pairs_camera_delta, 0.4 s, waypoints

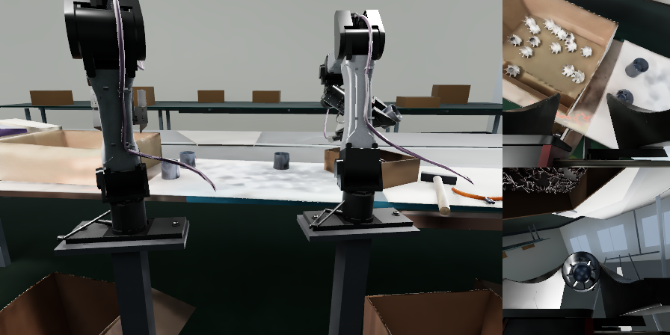R 404 -139 886, 82 58 -2, 38 -51 77, 54. L -360 -111 863, -26 20 94, 95 -9 29, 83. Camera 286, 0 -96 -27

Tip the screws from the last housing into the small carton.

R: position x=-1 y=+8 z=+2 rotation rx=+1.7 ry=-0.7 rz=+2.2 grip=-11 | L: position x=+0 y=+0 z=+0 rotation rx=+0.0 ry=+0.0 rz=+0.0 grip=+1
